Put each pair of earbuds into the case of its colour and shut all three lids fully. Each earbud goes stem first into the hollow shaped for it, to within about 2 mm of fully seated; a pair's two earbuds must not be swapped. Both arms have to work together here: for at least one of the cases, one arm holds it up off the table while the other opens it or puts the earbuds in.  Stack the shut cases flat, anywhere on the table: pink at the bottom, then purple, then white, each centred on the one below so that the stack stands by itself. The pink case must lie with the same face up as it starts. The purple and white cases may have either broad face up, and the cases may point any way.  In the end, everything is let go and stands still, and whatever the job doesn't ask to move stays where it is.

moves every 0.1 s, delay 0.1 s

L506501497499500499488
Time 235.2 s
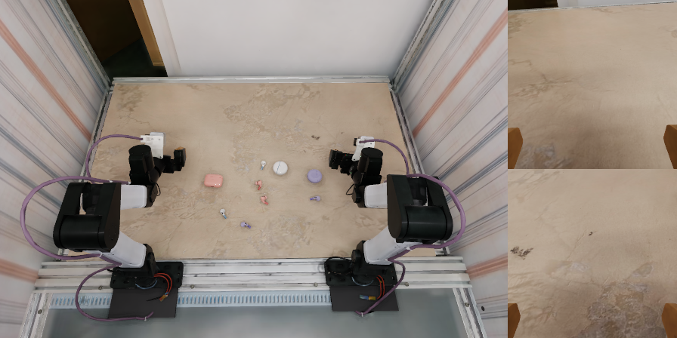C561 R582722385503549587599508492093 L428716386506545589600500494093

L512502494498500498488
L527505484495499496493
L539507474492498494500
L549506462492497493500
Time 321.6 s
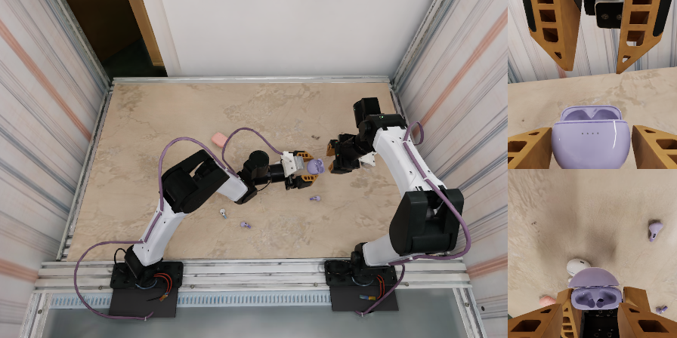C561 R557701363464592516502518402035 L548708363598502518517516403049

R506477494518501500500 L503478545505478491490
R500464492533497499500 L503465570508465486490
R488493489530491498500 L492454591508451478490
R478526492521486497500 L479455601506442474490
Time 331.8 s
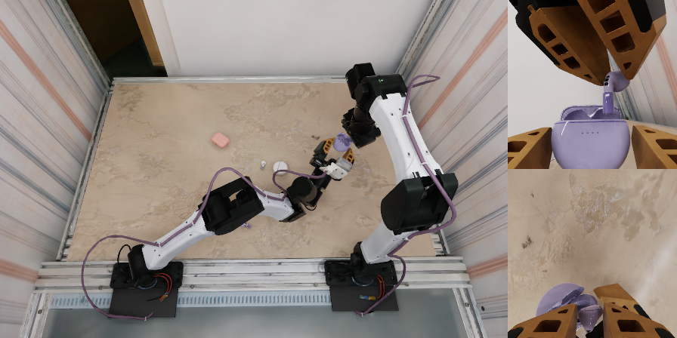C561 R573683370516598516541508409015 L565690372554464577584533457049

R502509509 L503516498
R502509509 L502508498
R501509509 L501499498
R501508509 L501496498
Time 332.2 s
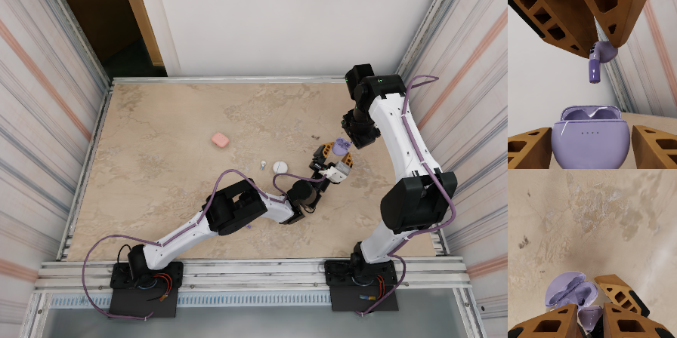C561 R573684370516598514541507409015 L566695373554466577583534456049

R501507508 L501498498
R501503507 L501500498
R500499505
R500499503
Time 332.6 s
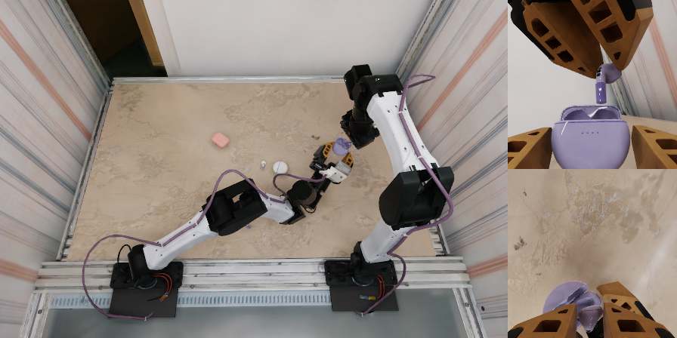C561 R573686372516598513542505409015 L566694372554465577584534456049

R499499502
hold
hold
hold
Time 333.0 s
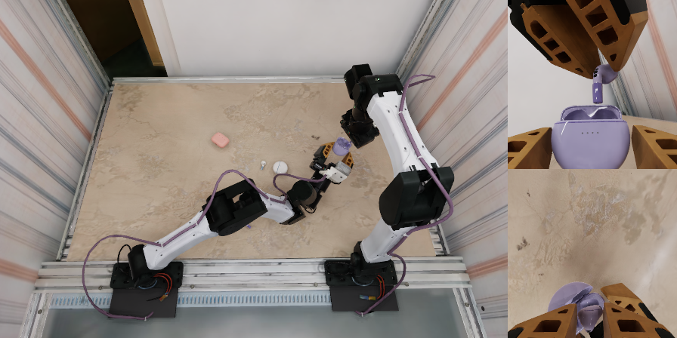C561 R573686372516598514542506410015 L566694372554465576584534456049

hold
R498500501501500503500
R496502503501499506500
R495503503501499509500
R494504503501498512500
R496505500500499509500
R499505497499500506500
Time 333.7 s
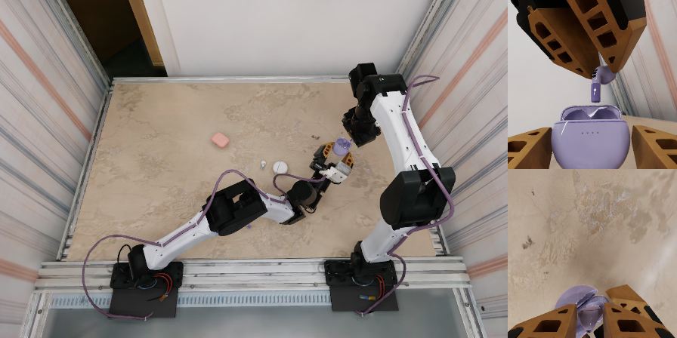C561 R574687374511598515542509410015 L566694372554465576584534456049

R498503496499500505500
R497502496499500504500
R496502496499499504500
R496501496499499503500
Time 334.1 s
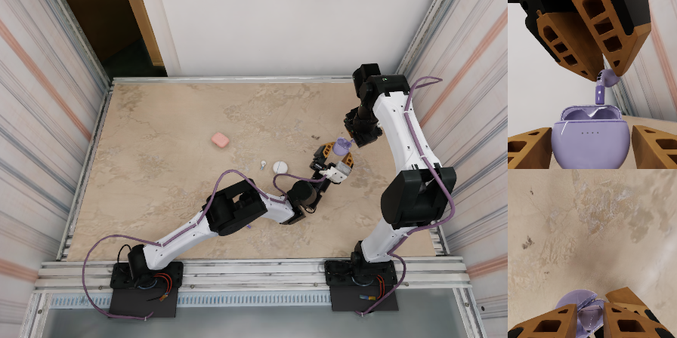C561 R575687374509599514541509409015 L566694372554465576583534456049

R496501496500499503500
R496501496500499503500
R496501496
R497498498
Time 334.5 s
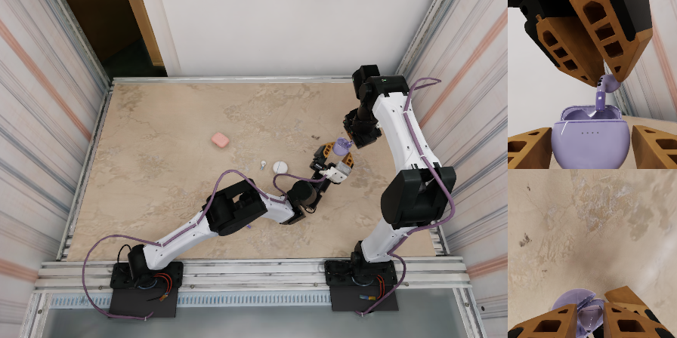C561 R574688373508599513541509409015 L566694372554465576583534456049

R499496499
R500495499
R500496499
R500498499
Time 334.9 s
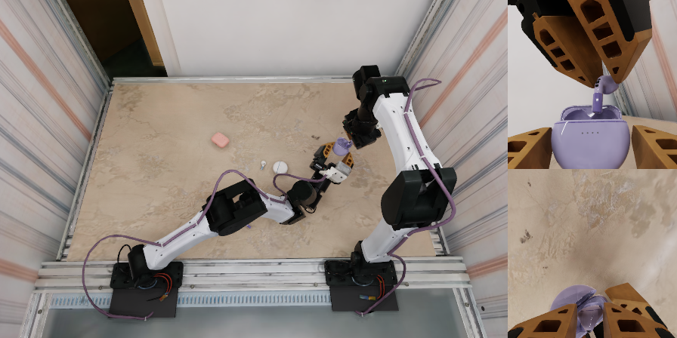C561 R573688373506599514542510410015 L566694372554465576583534456049

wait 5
R501502501499501500500
R502503503
R501505503498501500500
R501506503
R501508503497501500500
R501509503496501500500
R501511503495501500500
R501512503495501500500
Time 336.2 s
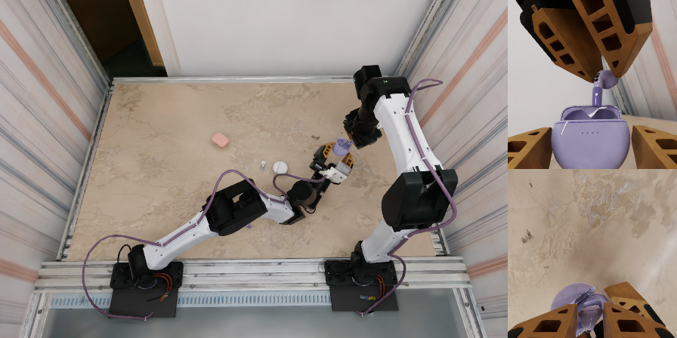C561 R574688373506599514541510410015 L566694372554465576583534456049

R499512502495500500500
R497511501496500500500
R497510501496500500500
R498510501496500500500
R498510502496500500500
R498510502496500500500
R498510502496500500500
R498510502496500500500
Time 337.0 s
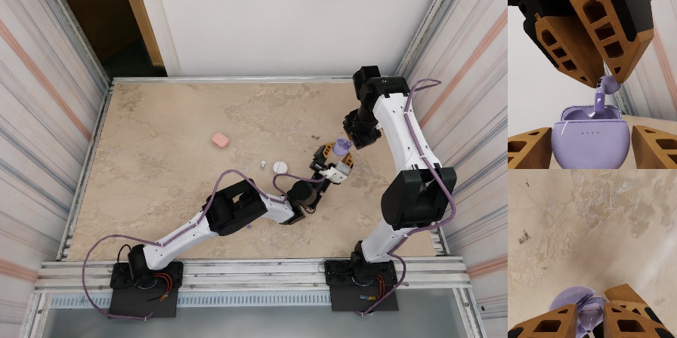C561 R574689373506599513541509409015 L566694372554465576583534456049

R499508502497500500500
R499503501
hold
hold
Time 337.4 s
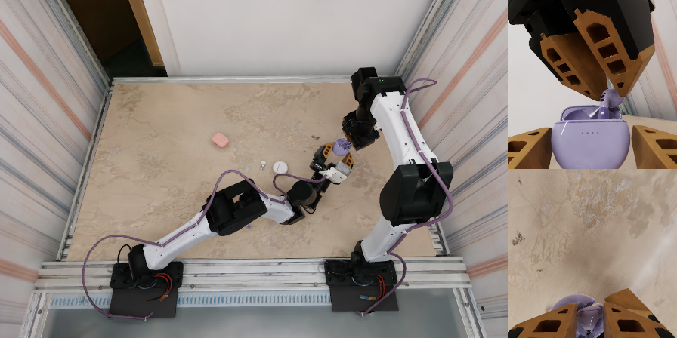C561 R574691373507599510541506409015 L566694372554465576583534456049

hold
R498499497499500501500
R496500495498500502500
R497500496 L502501499500501501490
R498500496 L505502498501502502490
R500499497499500500500 L507503497501504503490
R500499497 L508503496501504503490
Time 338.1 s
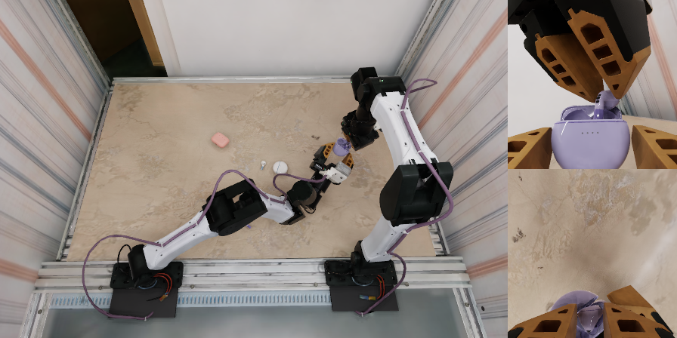C561 R573691373505599510541507409015 L566694372555465576583534456049

R501499497 L508503496501504503490
R500499498 L507503497501504503490
L507503497501503503490
L507503497501503502490
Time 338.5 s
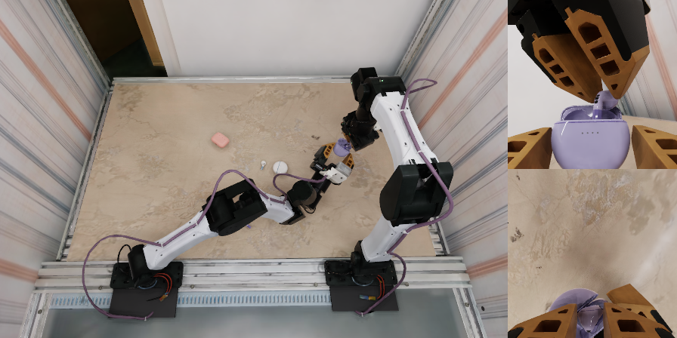C561 R573691373505599509541506409015 L567695372556465575582535455049

R500499498 L506502497501503502490
R499499497499500500500 L506502497501503502490
R498500496 L506502497501503502490
R498500496498500501500 L505502498
R497500497 L504502499
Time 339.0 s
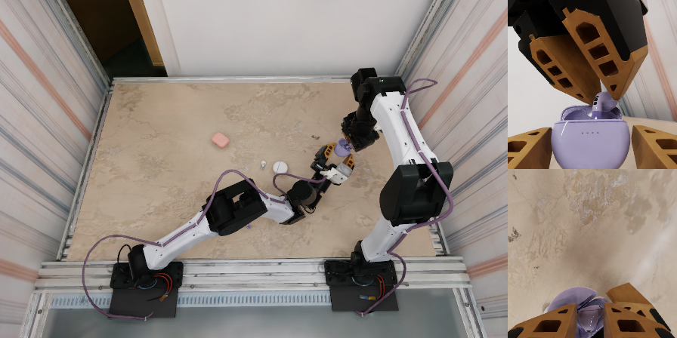C561 R573692372505600508541505409015 L567695371557465574581535454049

R497500498 L503503499
R496501499 L502502500
R496503500499499501500 L502502500
R495504500 L502502500
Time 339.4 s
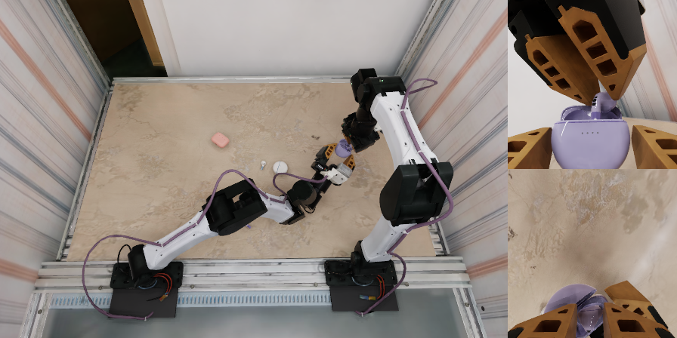C561 R573692371506600507541504409015 L568695371558465573581536453049

R494505500 L501502500
R493506499498499501500
R492507499497498501500
R491508498497498501500
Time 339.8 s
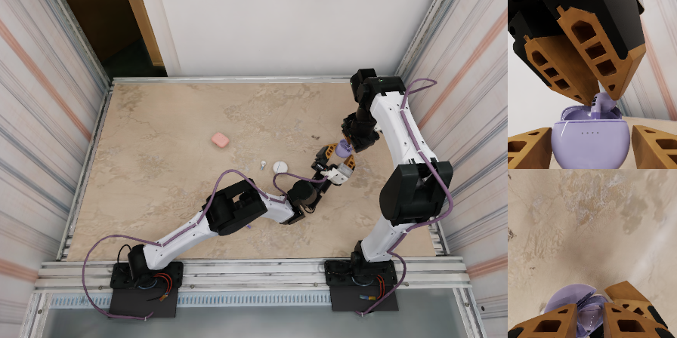C561 R573692371506600506541503409015 L568695371559466573580536453049

R490508498497498501500
R490507498498498502500
R489508498497498502500
R490508498497498502500
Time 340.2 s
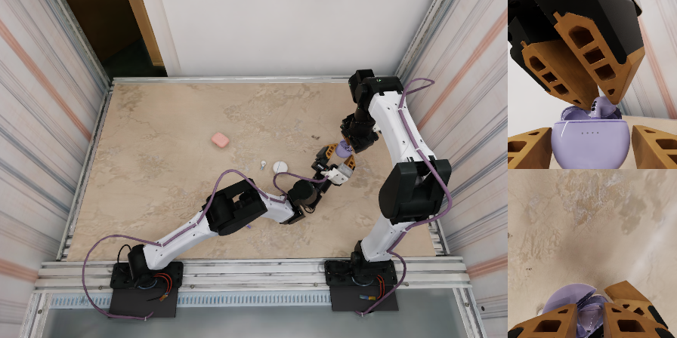C561 R573693371507600505542501409015 L568695371559466573580537453049

R490508498497498502500
R490506497498498502500 L499497500
R490505497498498502500 L500496499
R490505497499498502500 L499496499
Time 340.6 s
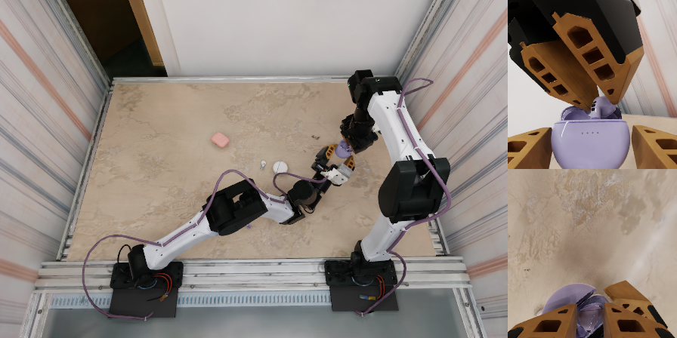C561 R573694371507600503542500409015 L568696371559467573580537453049

R490505497498498502500 L499496499
R500500500500500500500 L500500500500500500490
R500500500 L500500500
hold
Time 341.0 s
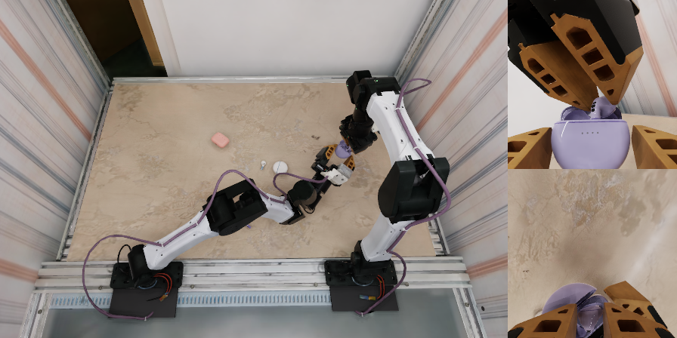C561 R573694371508600504543500410015 L568696371559467574580537453049

hold
R500500500500500500514
R500500500500500500507
hold
R502500501 L499497500
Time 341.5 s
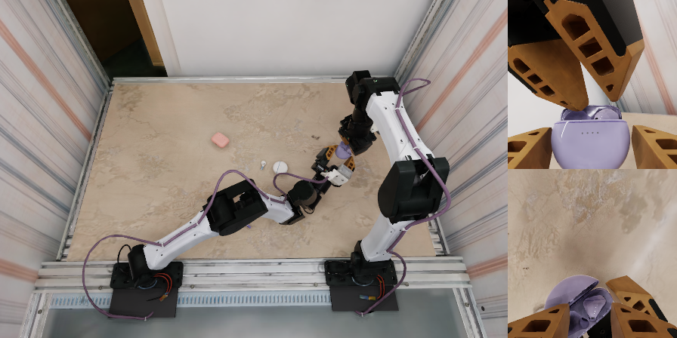C561 R572694371507600503543500410024 L569697371560468573579538452049

R503500501 L498497501
R503500501 L498497501
R503500501 L498497501
R503500501 L498497501
R503500501 L498497501
R504498501 L498497501
R506496502502502499500 L498497501
R508492503504502499500 L498497500
R509488505505503499500 L498497500
R509488505505503499500 L498498501
R508488505505503499500 L498498501
R511482507507504500500 L496495506500500498490
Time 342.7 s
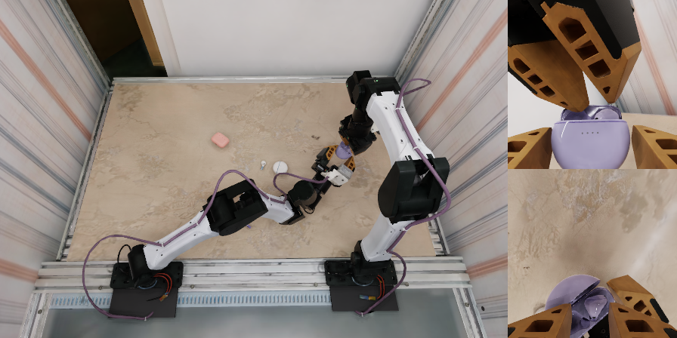C561 R572694371507600503543500410022 L569697371560467573579538452049

R513476509510505500500 L494491511500501496490
R504458508516496500500 L488482526499506493490
R492442506522485500500 L483475539498510489490
R470429496526468499500 L471465556498513486490
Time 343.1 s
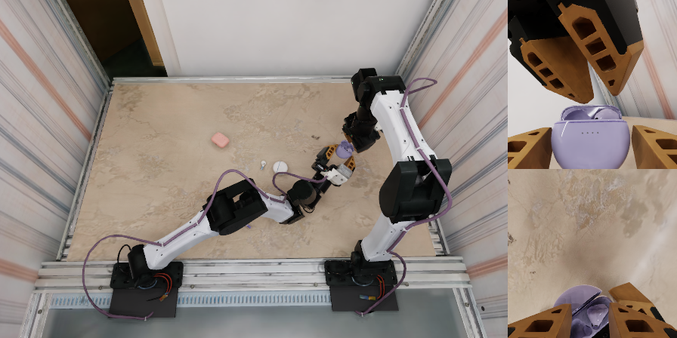C561 R574691372507600507541504409022 L568696372561466571578536449049

R451424487528454498500 L461455567498513484490
R437439481523446496500 L454447566498514484490
R434455479518444495500 L452439560499515483490
R434476481511444494500 L450435552500516484490
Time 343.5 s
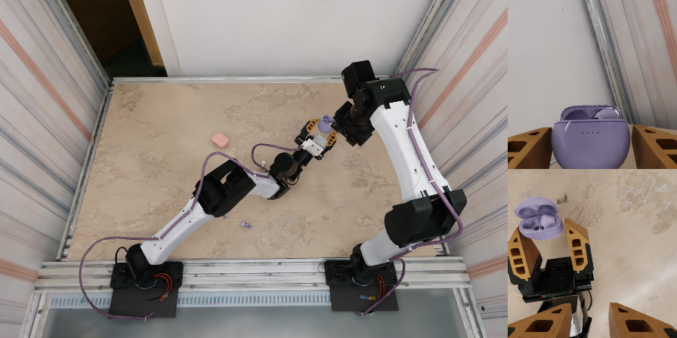C561 R559674368499595530575520437022 L555691395562461568578525443049

R434487482508445493500 L448437547500516486490
R433496480506445493500 L444443544500516489490
R431503479504445493500 L440446542499515491490
R430514477501445492500 L435449539499515492490
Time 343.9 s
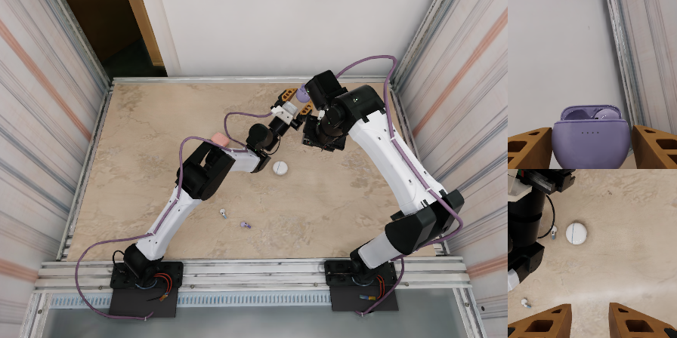C561 R541673361491595530597516480022 L540679411562453562576516437049

R430521475499446491500 L432450535498515493490
R433528471497447490500 L430452530497515495490
R436533468496449490500 L428453525497516497490
R442539466494452490500 L432456519496514498490
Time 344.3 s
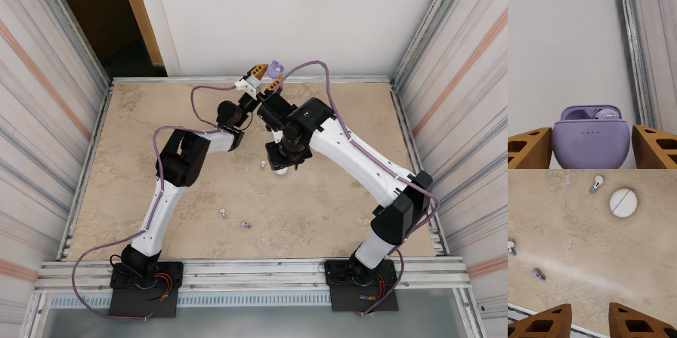C561 R520683351490598518594504534022 L517669425564449557571511430049

R446543465492455490500 L436460516496512499490
R455550464490459489500 L451467510497507499490
R460554463489462488500 L464473508498503499490
R469552464489467488500 L479479505498500499490
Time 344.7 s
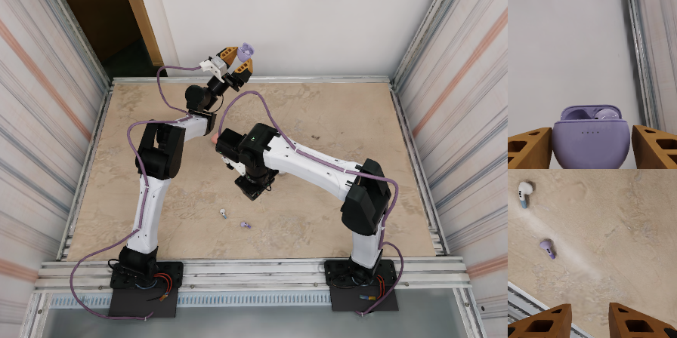C561 R502703338504600502566496575022 L493659433567447552566509425049

R476548465489472489500 L488481503499499499490
R484532474492481493500 L492481501
R488518482494489496500 L492481501
R491504491497494500500 L492481501
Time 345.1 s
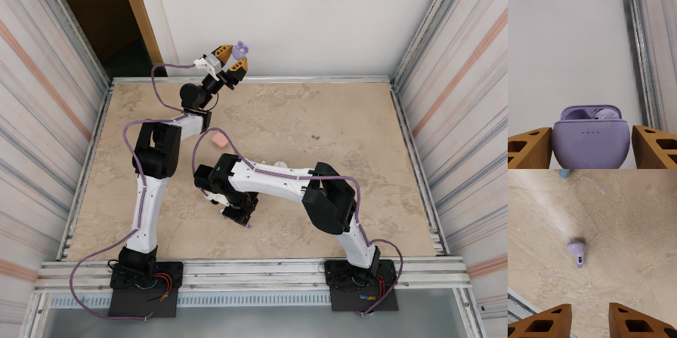C561 R497720327520598495544496590022 L491659434568448552565510425049

R493498496498497502500 L492482501
R494495497498497502500 L492481501
R495495497498498502500 L494484501
R495495497498498502500 L497491502
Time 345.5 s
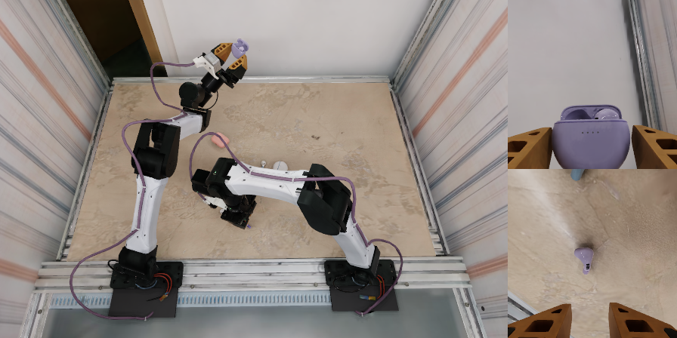C561 R496722326521598494542496591022 L491655433567446551565510425049

R495495497498498502500 L497501505496499500490
R496495498498498502500 L498508507496499500490
R498496497 L498509506496499500490
R500498497 L498506504
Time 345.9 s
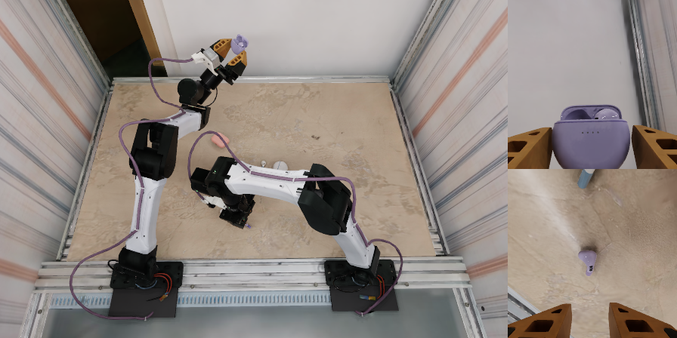C561 R495721326519598494541498591022 L491653433567447551565509424049

R502499498 L498505503
R502499499 L498504502
R503499499 L499503501
R503499500 L499503501
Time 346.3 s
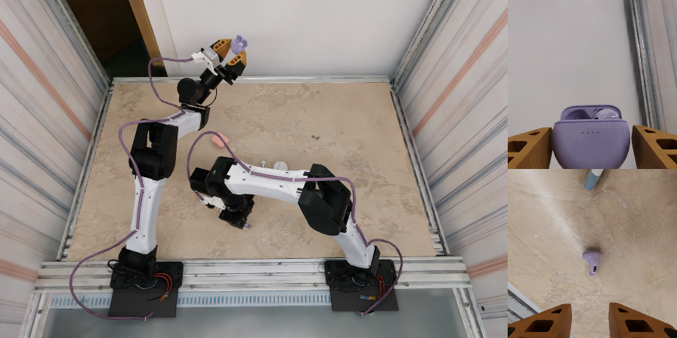C561 R494721325518598493540499591022 L490653434567448552565508424049

R503499500 L499503501
R502499500 L499503501
R502499500 L499503501
L500504500
L500503500
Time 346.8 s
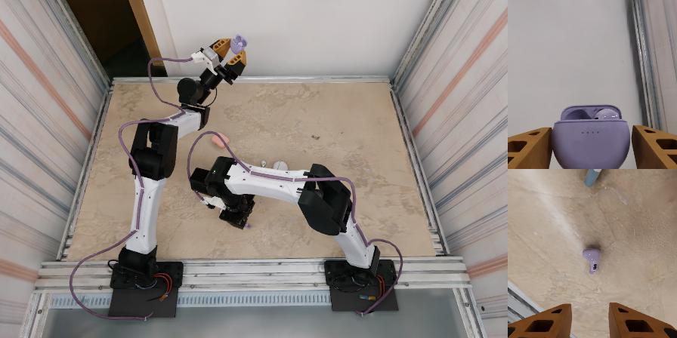C561 R495721325519598493540499591022 L490653434567447553565508425049

L500504500
L500503500
L500504500
L500503500
L500503500
hold
